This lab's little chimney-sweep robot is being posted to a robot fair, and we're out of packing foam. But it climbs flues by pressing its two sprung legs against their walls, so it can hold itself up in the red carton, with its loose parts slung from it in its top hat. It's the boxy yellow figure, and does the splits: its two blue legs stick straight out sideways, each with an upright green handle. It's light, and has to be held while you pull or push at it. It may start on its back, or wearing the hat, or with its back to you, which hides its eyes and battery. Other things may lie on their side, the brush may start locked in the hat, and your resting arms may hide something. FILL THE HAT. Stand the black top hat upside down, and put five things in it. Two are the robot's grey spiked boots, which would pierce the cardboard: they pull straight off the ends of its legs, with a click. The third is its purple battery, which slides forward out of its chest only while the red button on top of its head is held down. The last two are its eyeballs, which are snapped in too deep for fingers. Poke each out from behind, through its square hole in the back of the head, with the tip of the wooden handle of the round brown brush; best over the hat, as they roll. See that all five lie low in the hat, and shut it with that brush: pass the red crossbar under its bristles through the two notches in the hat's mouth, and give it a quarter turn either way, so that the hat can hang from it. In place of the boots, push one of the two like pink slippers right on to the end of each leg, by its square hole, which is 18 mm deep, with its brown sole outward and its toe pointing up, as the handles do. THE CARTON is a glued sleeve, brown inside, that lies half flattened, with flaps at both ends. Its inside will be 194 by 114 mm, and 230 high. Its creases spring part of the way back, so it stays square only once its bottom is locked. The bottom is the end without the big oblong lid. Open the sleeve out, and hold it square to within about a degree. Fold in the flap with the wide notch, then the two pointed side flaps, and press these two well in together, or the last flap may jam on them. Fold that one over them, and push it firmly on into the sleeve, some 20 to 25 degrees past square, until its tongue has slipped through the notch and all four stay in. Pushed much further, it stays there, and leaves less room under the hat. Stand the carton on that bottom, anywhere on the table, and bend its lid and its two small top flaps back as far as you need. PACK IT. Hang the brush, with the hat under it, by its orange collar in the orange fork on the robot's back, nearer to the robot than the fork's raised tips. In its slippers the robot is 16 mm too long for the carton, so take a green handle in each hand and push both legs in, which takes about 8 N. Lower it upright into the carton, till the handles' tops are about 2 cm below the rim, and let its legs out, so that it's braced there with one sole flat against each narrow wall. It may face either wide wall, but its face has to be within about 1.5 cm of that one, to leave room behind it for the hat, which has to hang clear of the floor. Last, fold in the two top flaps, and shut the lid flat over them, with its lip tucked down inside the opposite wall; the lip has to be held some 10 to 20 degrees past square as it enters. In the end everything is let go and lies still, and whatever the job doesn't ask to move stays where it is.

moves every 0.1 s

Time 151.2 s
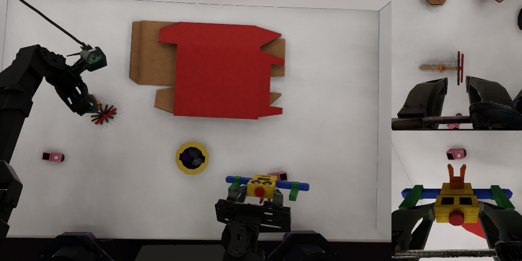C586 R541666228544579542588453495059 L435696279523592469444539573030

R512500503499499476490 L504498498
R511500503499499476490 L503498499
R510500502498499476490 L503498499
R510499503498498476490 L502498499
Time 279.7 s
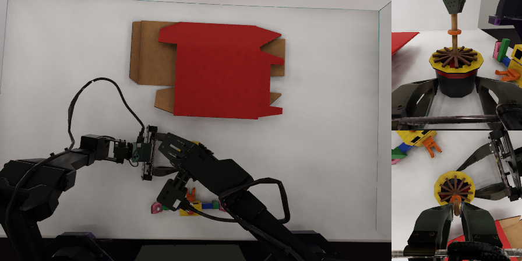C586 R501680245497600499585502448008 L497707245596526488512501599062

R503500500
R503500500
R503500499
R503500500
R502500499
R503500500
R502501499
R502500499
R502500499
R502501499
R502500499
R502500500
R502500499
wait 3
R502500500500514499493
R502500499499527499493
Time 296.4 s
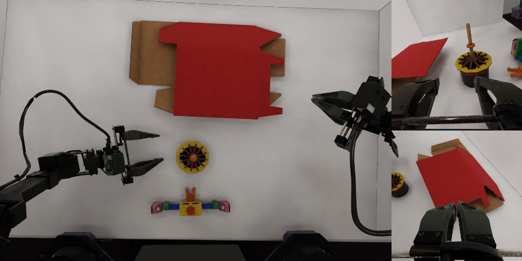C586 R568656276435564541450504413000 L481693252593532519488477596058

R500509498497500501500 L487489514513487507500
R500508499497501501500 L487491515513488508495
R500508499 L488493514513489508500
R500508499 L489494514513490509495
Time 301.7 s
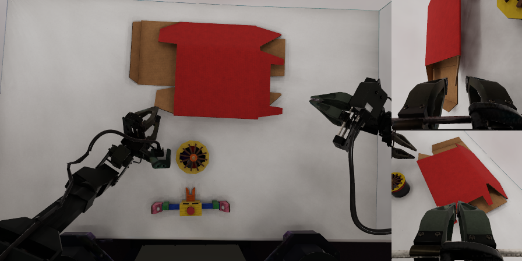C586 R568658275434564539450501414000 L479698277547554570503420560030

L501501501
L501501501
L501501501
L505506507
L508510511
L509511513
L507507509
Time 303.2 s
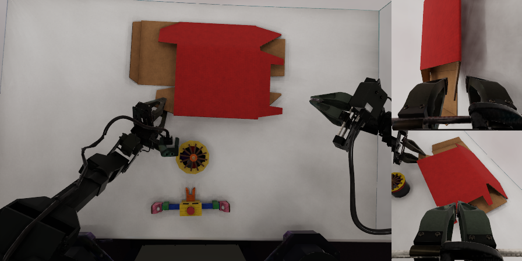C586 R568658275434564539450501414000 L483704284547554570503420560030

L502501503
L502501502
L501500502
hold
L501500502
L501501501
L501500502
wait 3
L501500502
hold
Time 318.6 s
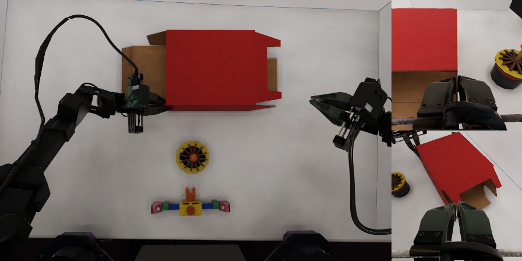C586 R568658275434564539450501414000 L488695279585552498501501600003

L496504503
R494509505501492501500 L496503503
R488519510501484502500 L496504503
R483523514501480503500 L496504503
R480523515501478503500 L496504503
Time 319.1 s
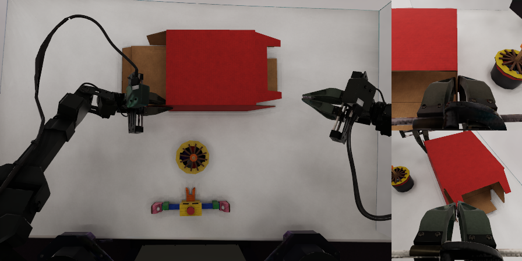C586 R565665278427562528465500406000 L488695279585552498501501600003

R479523516502477503500 L496504503
R480523515502477503500 L496504503
R481525514501479503500 L496504503
R482525513501481503500 L496504503
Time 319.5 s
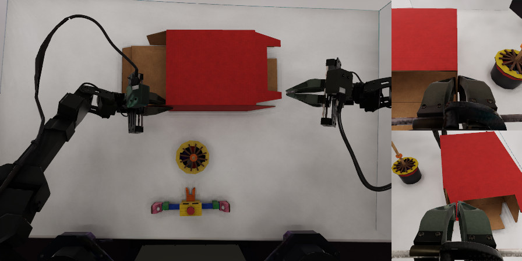C586 R560674283419558509489500401000 L488695279585552498501501600003

R485527509501486502500 L496504503
R488528505501491501500 L496504503
R490529503501496500500 L496504503
R489530503 L496504503
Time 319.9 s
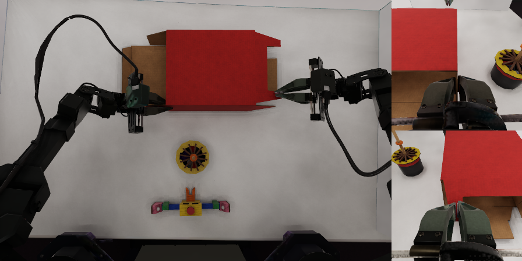C586 R557686285418557501498500400000 L488695279585552498501501600003

R484527502 L496504503
R478526501 L496504503
R473520499 L496504503
R471514498 L496504503
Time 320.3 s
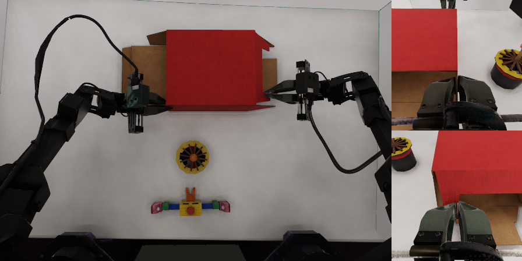C586 R552694286418558502498501400000 L488695279585552498501501600003

R473510497 L496504503
R479505496 L496504503
R481500496 L496504503
R481499496 L496504503
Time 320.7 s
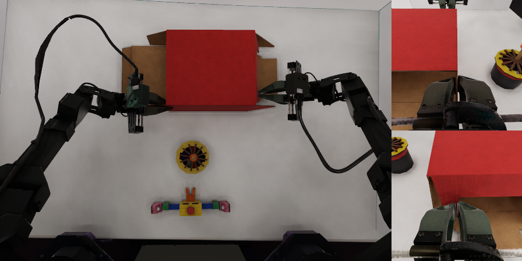C586 R548696287418558503497501400000 L488695279585552498501501600003

R480498496 L496504503
R479497496500497501500 L496504503
R480496496501497501500 L496504503
R480496496 L496504503
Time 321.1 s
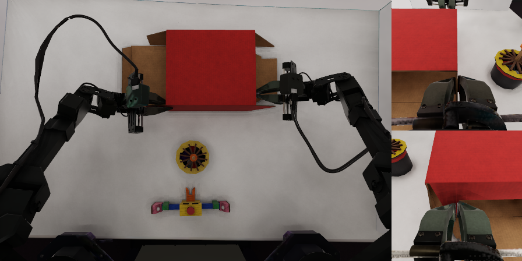C586 R544696287418557503497501400000 L488695279585552498501501600003

R480496496 L496504503
R483496496 L496504503
R486495495 L496504503
R489496495 L496504503
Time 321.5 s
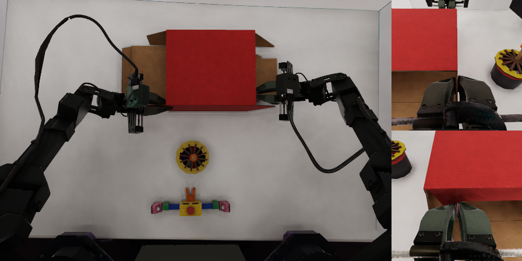C586 R543697287418557503497501400000 L488695279585552498501501600003

R489495496 L496504504
R489495496 L496503503
R489495496 L496504503
R489495496 L496504503
R489494496 L496504503
R489494496 L496504503
R489495496 L497504503
R489495496 L496504503
R489494496 L496504503
R489494496 L496504503
R489494496 L496504503
R489495496 L496504503
R489495496 L496504503
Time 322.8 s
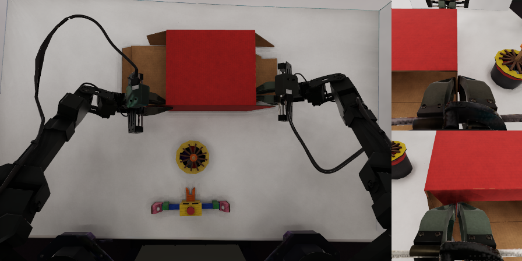C586 R542697286418557502498501400000 L488695279585552498501501600003

R492495497 L496504503
R494495498 L496504503
R494495498 L496504503
R494495498 L496504503
R494494498 L496504503
R494495498 L496504503
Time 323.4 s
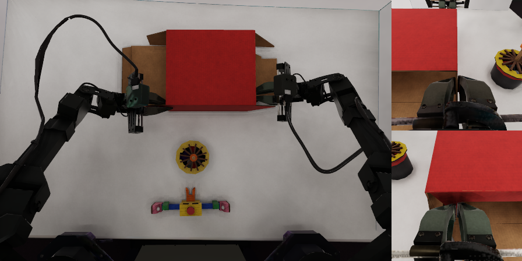C586 R541697286418557502498501400000 L488695279585552498501501600003

R494495498 L496504503
R495495499 L496504503
R495495499 L496504503
R496494500 L496504503
R496494500 L497504503
R511492501501499501500 L496504503
R525491502501499503500 L497504502
R538489505501499504500 L496504503
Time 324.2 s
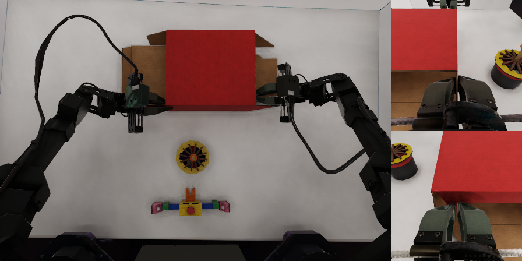C586 R543695285417555499501500400000 L488695279585552498501501600003

R547493502501503504500 L496504503
R549498496501506503500 L497504503
R545500492501508503500 L497504503
R531505480500510503500 L496504503
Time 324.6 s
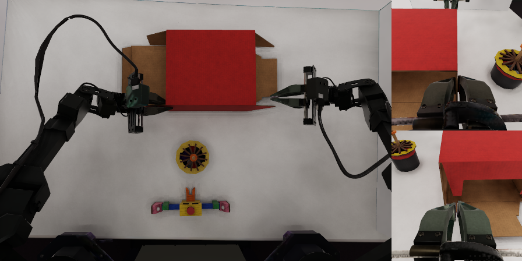C586 R558695283414551505495501400000 L488695279585552498501501600003

R519509470500513503500 L496504503
R511507473501511501500 L497504503
R502513479501510500500 L496504503
R493521483500508500500 L496504503
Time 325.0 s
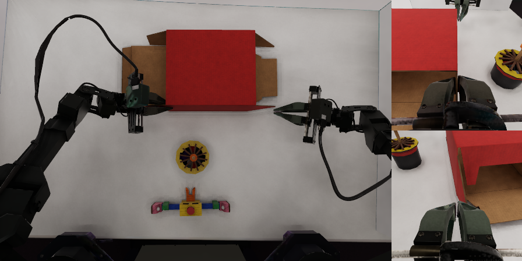C586 R559699274415550515483501401000 L488695279585552498501501600003

R492523495500506500500 L496504503
R492524506 L497504503
R495517519499500500500 L496504503
R498509531500498500500 L496503503
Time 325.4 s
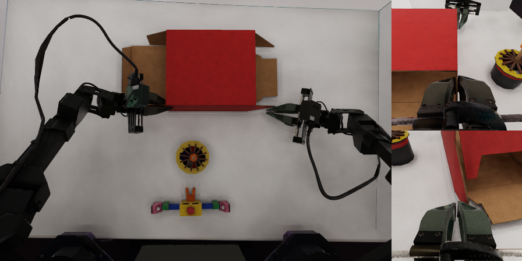C586 R556706277415550518480501402000 L488695279585552498501501600003

R493503535500495500500 L496504503
R487502533500492500500 L496504503
R481501526500490500500 L496504503
R479500520500490500500 L496504503
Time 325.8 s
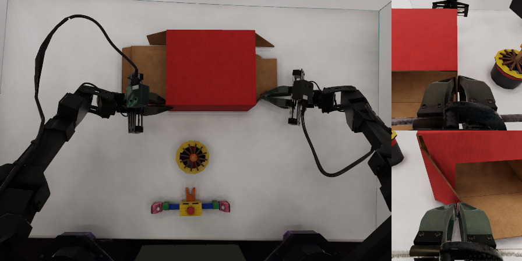C586 R551706287414549510489501401000 L488695279585552498501501600003

R481500515500491499500 L496504503
R487500509500494499500 L496504503
R489501505500496500500 L497504503
R487501502 L497504503
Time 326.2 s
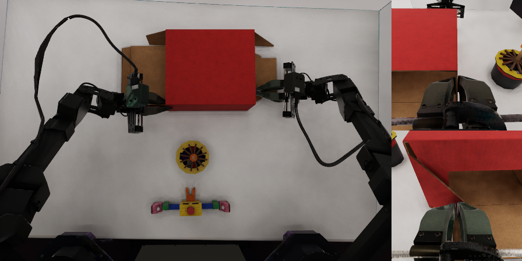C586 R547706290413550504496501400000 L488695279585552499501502600003

R487500503500498500500 L497504503
R487500502 L497504503
R487500502500497500500 L497504502
R488500502 L497504502
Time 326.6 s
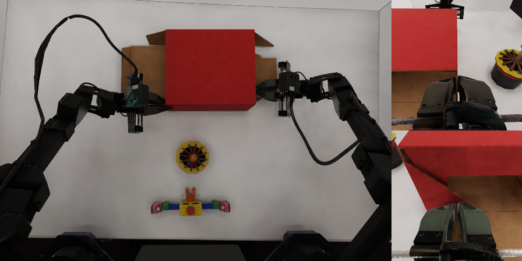C586 R544706291413550503498501400000 L488695279585552498501502600003

R488500502500497500500 L498504502
R489500502 L497503503
R491500501 L498504502
R495500502 L498504502
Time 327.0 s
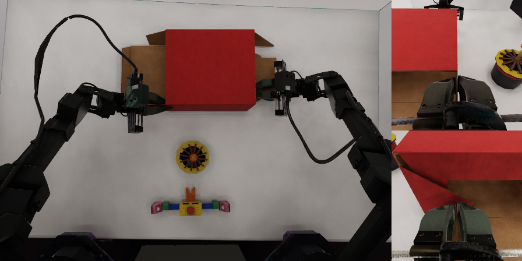C586 R542706291413550501499501400000 L488695279585552498501502600003

R497500502 L497504503
R497500501 L497504503
R496500501 L497504503
R497500502 L497504503
R497499502 L497504503
R497500501 L497504503
R497500501 L497503503
R496499502 L497504502
R496500501 L497503503
R497500501 L497504502
R497499501 L497504503
R497499501 L497504503
R498500500 L497504502
L497504503
L497503502
L497503503
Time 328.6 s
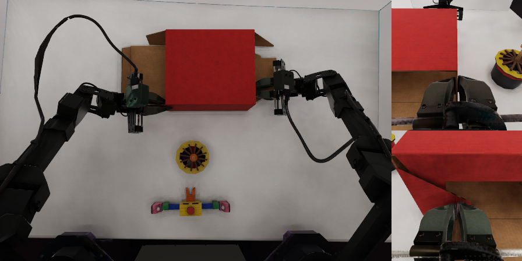C586 R541706291413550501500501400000 L488695279585552498501502600003

L497504503
L497504503
L497504502
R514497505500500498500 L497504503
R528494511500500497500 L497503503
R539493514500501496500 L497503503
R538495513500503496500 L497504503
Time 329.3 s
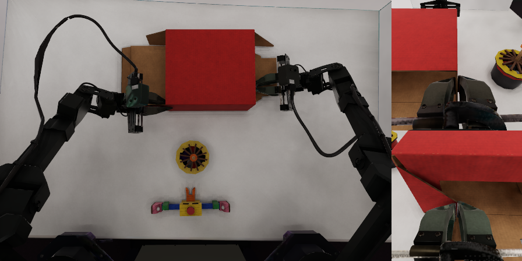C586 R546704294415552498502501400000 L488695279585552498501502600003

R539493518501506495500 L498504502
R538491524501507494500 L497504503
R537490524501508495500 L497503503
R534489529500512494500 L497504502
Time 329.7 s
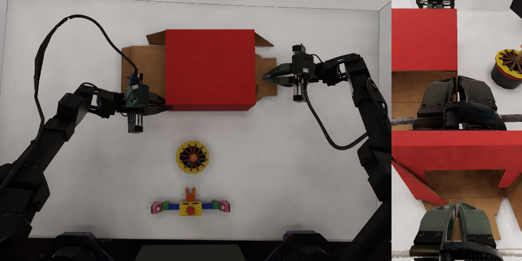C586 R555701301418557503496500400000 L488695279585552498501502600003

R531488535500516493500 L497503503
R526488535500516493500 L497504503
R522488537501516493500 L497504502
R521487541501518493500 L497504503
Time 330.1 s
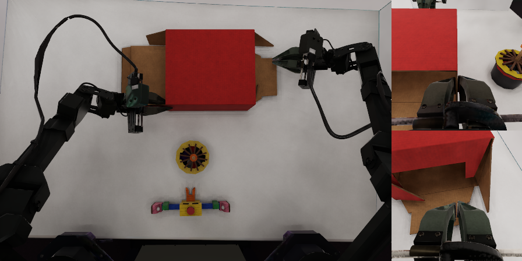C586 R560698312425564516478499402000 L488695279585552498501502600003

R518490534501515494500 L497504503
R509494535500515493500 L497504502
R502497538499516492500 L497503502
R498498534500514493500 L497504503
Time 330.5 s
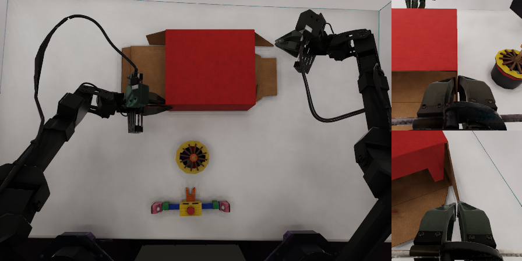C586 R560697324434570527461498408000 L488695279585552498501502600003

R494504530501512494500 L497504502
R494511528501512494500 L497504503
R498519516501508496500 L497503503
R498522504502504497500 L497504502
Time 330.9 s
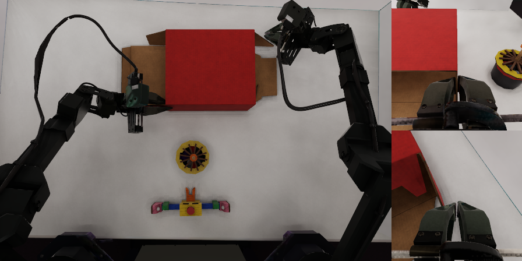C586 R554702330441574532453500412000 L488695279585552498501502600003

R505517486502500498500 L497504502
R509508472501498499500 L497504503
R502497466501492500500 L497503502
R498487470503489500500 L497504502
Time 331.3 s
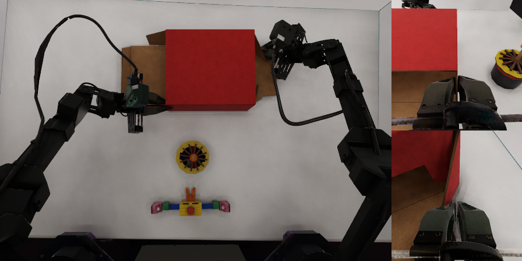C586 R552709320439575526460499408000 L488695279585552498501502600003

R500487482503492500500 L497504503
R494488488502490500500 L497504503
R489488491502487500500 L498504502
R486489492503486499500 L498504502
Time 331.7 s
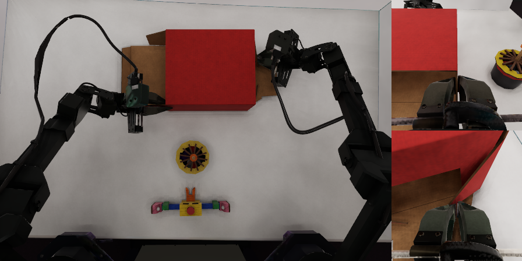C586 R548707314435574517473499404000 L488695279585552498501502600003

R488491498503490499500 L498504502
R489493500502493500500 L497504503
R489495501502495500500 L497504502
R491496502502496500500 L497504502
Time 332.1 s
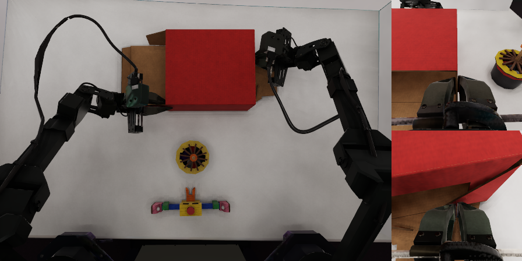C586 R544706313434574512481500402000 L488695279585552498501502600003

R492496502502496500500 L498503502
R492497502502497500500 L497503503
R492496503502497500500 L497504502
R493497502502497500500 L498504502
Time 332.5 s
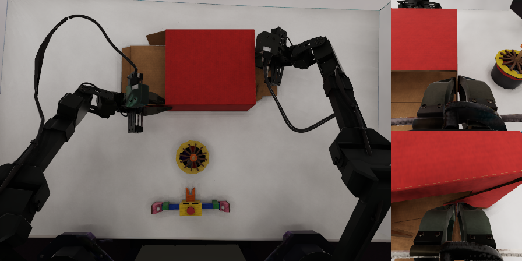C586 R541706313434574510484500401000 L488695279585552498501502600003

R496497502 L497503503
R498497502 L497504503
R500497502 L497503503
R500497502 L497504502
R500497503 L498504502
R500497502 L497504503
R500497503 L497504503
R500497502 L497504502
R500497502 L497503502
R500497502 L497504503
R500497502 L497504503
R500497502 L497504503
R500497502 L497504502
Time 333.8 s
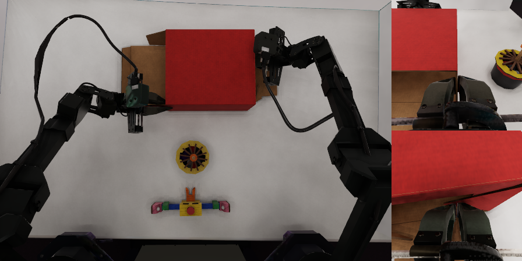C586 R540706313434574510486500401000 L488695279585552498501502600003

R500497502 L497503502
R500497502 L497503502
R500497503 L497504503
R500497502 L497504503
R500497502 L497503502
R500497502 L497504502
R500497502 L497503503
R500497502 L497504503
R500497502 L497504502
R500497502 L497504502
R500497502 L497503503
R500498501 L497503503
R514495496500497504500 L498504502
R528494490500495507500 L497504502
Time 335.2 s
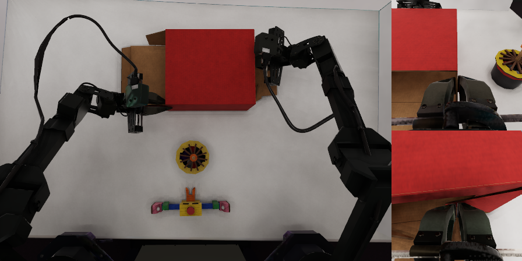C586 R540705312431572508490502401000 L488695279585552499501502600003

R538494488500495509500 L498504502
R547496487499496510500 L498504502
R550499484498496510500 L497504502
R546501483498496510500 L497504502
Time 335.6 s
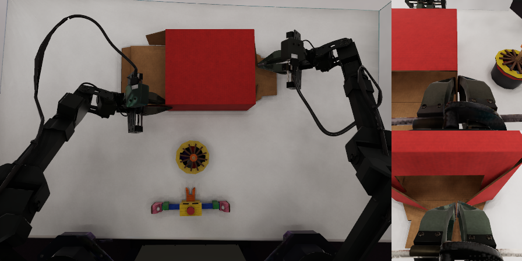C586 R552702308423563503498503400000 L488695279585552499501502600003

R545506482498498510500 L497504502
R542509481498499510500 L497504502
R539510482498500509500 L498504502
R530509485497501506500 L497504502
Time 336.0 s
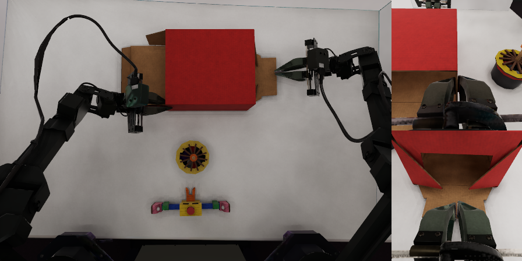C586 R564703303416555501501504400000 L488695279585552499501502600003

R523513487497501505500 L497504502
R518517488497501504500 L498503502
R517518489497502503500 L497504502
R517515491497502503500 L497504502
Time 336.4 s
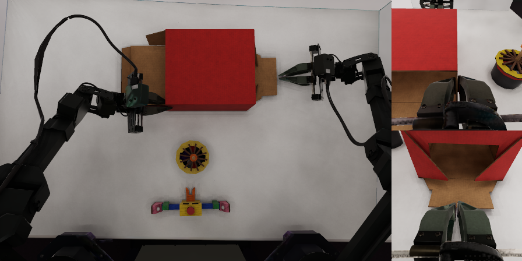C586 R567706301414551500502503400000 L488695279585552499501502600003

R514514492497502502500 L497504502
R511515493497502501500 L497504502
R509514496 L497504502
R509514496 L497504502
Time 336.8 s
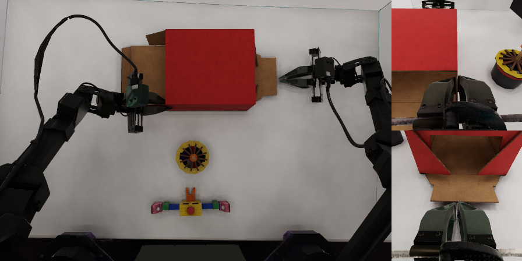C586 R567709300413550500502502400000 L488695279585552499501502600003

R509514496 L498504502
R509512497 L498504502
R509509497 L498504502
R508507497 L498504502
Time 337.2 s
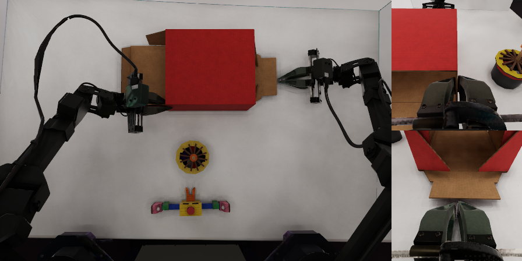C586 R567711300413550500501502400000 L488695279585552499501502600003

R509506497 L497504503
R508506496 L498503502
R508506496 L498504502
R508506496 L497504502
R509506496 L497503502
R509506496 L498503503
R509506496 L497504502
R508506496 L497504502
R509505496 L497503502
R508505496 L497504502
R509506496 L497504502
R509506496 L497504502
R508506495 L497503502
R508506495 L498504502
R509505496 L498504502
R509506496 L497504502
R509506496 L497504502
R508506495 L498503502
R508506495 L498504502
R508505496 L497504502
R509506496 L497504502
R508505496 L497503502
R508505496 L497504502
R508506495 L497504502
R508506495 L498503502
R509506496 L497504502
R508506495 L497504503
R509506496 L497504502
R509506496 L497504502
R509506496 L498504502
R508505496 L497504502
R508505496 L497504502
R508505496 L498504502
R507504496 L497504502
R507504496 L497504502
R508504496 L497504503
R508504497 L498503502
R508504497 L497504502
R507504496 L497504502
R508504497 L497504502
R507504496 L497503502
R507504496 L497504502
R507504497 L497504502
R507504496 L497504502
